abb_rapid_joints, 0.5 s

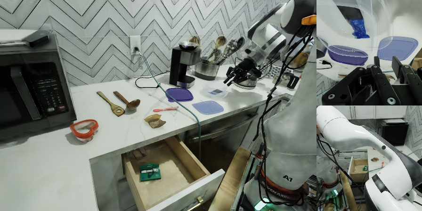R joints -47 12 -21 -110 41 92 -146, 341 -394 113, 39 55 -74, -88 47 -11, 28. Camera 137 527 468, 52 -67 -54, -77 -64 5
MoveAbsJ [-47.4,12.2,-20.6,-109.5,40.5,91.9,-146.2], vmax, fine, tool0;
g_MoveTo 27.8;

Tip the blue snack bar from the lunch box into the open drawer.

MoveAbsJ [-50.7,20.9,-20.3,-100.0,44.5,84.6,-147.5], vmax, fine, tool0;
g_MoveTo 28.4;
